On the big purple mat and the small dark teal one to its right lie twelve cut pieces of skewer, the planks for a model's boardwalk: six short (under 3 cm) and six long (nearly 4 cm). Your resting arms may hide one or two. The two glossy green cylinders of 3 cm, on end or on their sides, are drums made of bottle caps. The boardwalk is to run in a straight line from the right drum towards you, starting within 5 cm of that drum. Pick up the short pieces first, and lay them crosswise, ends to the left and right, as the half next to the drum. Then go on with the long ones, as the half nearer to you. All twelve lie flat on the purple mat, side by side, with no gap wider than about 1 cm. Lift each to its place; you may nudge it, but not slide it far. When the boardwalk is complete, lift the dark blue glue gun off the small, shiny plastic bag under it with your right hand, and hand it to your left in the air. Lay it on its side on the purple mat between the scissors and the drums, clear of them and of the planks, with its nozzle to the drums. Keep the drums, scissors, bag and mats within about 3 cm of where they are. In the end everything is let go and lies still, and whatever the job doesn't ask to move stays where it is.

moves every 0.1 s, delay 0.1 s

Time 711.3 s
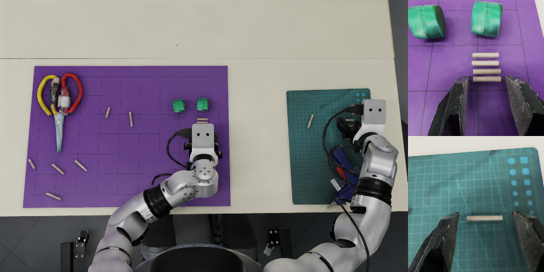C580 R595714298500576565600499501049e573663235 L506713295495565576600501506033e463688238

L500488500
L491484503500498500506e499501499
L482482505500496499506e495501498
L469484507500493499500
L463487507500491499500
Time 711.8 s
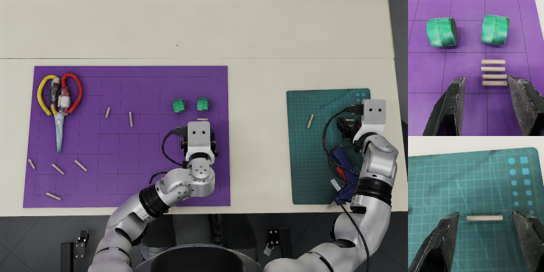C580 R595714298500576565600499501049e573663235 L502709296493565576600501509038e462688238

L461489507500490499500
L475492504500493499500
L474495505500491499500
L468498505499487499500e498503494
L467499506499486499500e499504493
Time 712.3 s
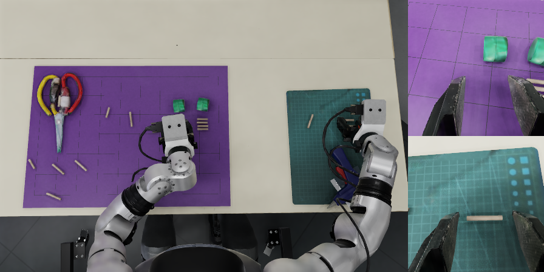C580 R595714298500576565600499501049e573663235 L488706299482565574597501522038e456688237

L464498507500483499500
L462498508501480500500
L462500506500477500500
L464500506499476500500
L467499505499476499500
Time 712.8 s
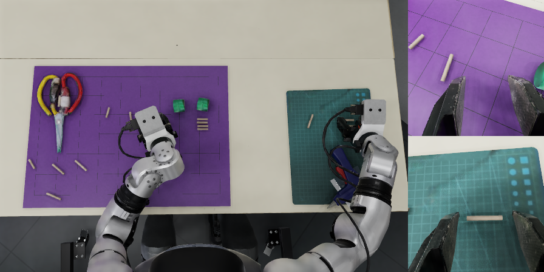C580 R595714298500576565600499501049e573663235 L472706302463566566588501548038e457688236

L470498506500476499500e515500506
L471498505500476500500e518499506
L471498505500476501500
L469497505500477502500
L472498505500477500500
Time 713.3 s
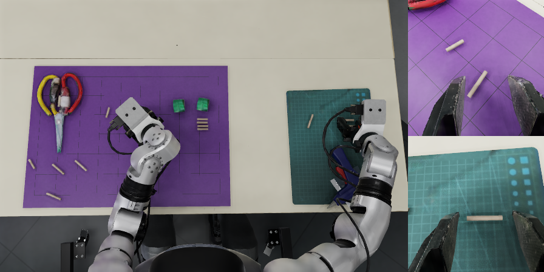C580 R595714298500576565600499501049e573663235 L457706305442567547563501577038e463687239

L476501504500477500500
L478503504500478500500e516490514
L479506503500480500500e516490513
L481506502500482501500
L485503502500488501500
